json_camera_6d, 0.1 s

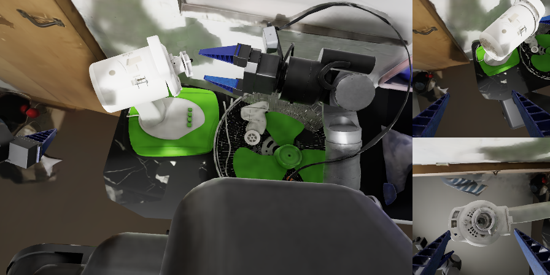R 0 -152 588, -95 -27 16, 8 26 96, 103. L -287 -27 429, 16 -31 94, 94 34 -5, 103. Camera 930, 0 -24 -97
{"right": {"position": [0.000, -0.152, 0.588], "rotation": [0.304, -0.926, 0.224, 0.083, 0.259, 0.962], "gripper": 0.103}, "left": {"position": [-0.287, -0.027, 0.429], "rotation": [0.302, -0.889, -0.344, 0.940, 0.337, -0.048], "gripper": 0.103}}

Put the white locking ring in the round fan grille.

{"right": {"position": [0.000, -0.153, 0.589], "rotation": [0.302, -0.926, 0.224, 0.081, 0.259, 0.962], "gripper": 0.103}, "left": {"position": [-0.287, -0.027, 0.429], "rotation": [0.302, -0.889, -0.344, 0.940, 0.337, -0.048], "gripper": 0.103}}
